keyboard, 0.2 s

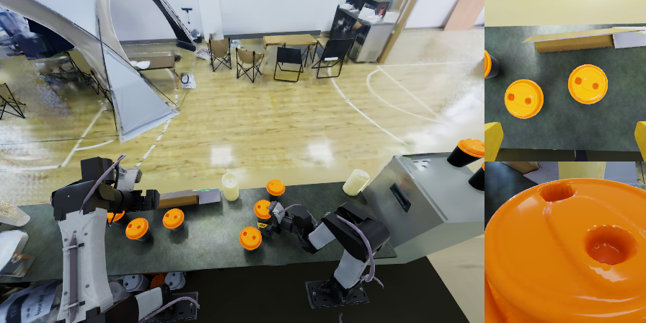R 89 810 367, -78 36 50, 55 2 84, 94. L -353 553 304, -4 89 45, 100 0 8, 94. Camera 850, -1 76 65, 100 2 0

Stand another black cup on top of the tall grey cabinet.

R> f1
